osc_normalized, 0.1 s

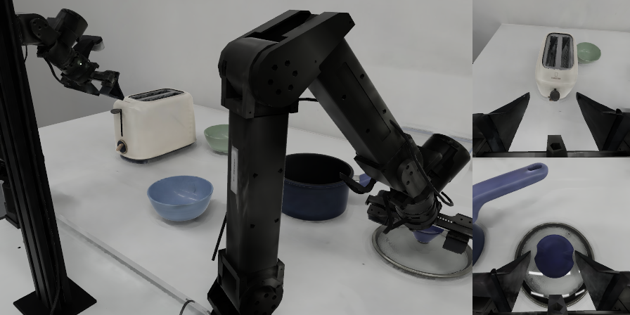R 377 -418 37, 68 0 -74, -2 -100 -2, 80. L 260 330 192, 70 8 -70, 12 -99 0, 87. Camera -300 -555 433, 71 59 -38, 64 -77 0

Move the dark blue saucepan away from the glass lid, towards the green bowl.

[-0.035, -0.003, 0.041, -0.001, 0.001, -0.004, -0.97, 0.000, 0.000, 0.000, 0.000, 0.000, 0.000, -1.00]
